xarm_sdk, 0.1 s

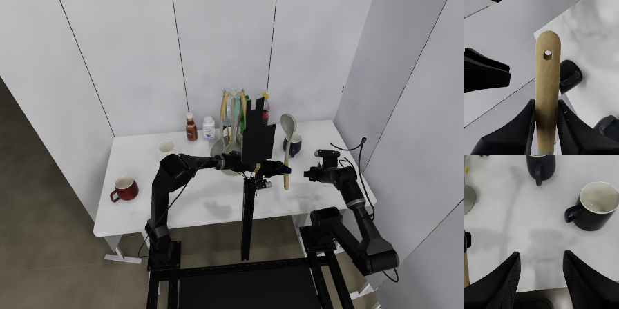R 143 -303 190, 68 3 -73, -8 -99 -12, 43. L 183 -194 173, 2 -91 -41, 50 37 -78, 21. Camera -544 105 1044, 69 -8 -71, -12 -99 0
right.set_servo_cartesian([143.0, -302.6, 190.3, -170.8, -42.1, -11.0])
right.set_gripper_position(365)
left.set_servo_cartesian([182.7, -194.5, 172.7, -117.7, 27.6, 167.9])
left.set_gripper_position(175)

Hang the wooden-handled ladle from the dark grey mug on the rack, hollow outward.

right.set_servo_cartesian([110.0, -310.6, 185.6, -182.3, -53.2, 1.7])
right.set_gripper_position(375)
left.set_servo_cartesian([198.1, -149.3, 240.6, -120.3, 45.1, 175.3])
left.set_gripper_position(0)
